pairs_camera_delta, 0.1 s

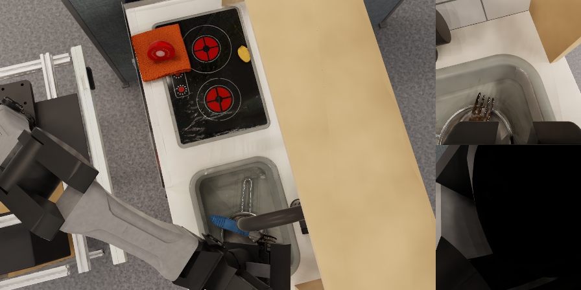R 54 230 799, 55 15 82, -4 99 -15, 5. Camera 793, 0 -17 -99

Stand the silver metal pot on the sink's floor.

position x=+2 y=-4 z=+12 rotation rx=+0.2 ry=-0.1 rz=-0.8 grip=-5
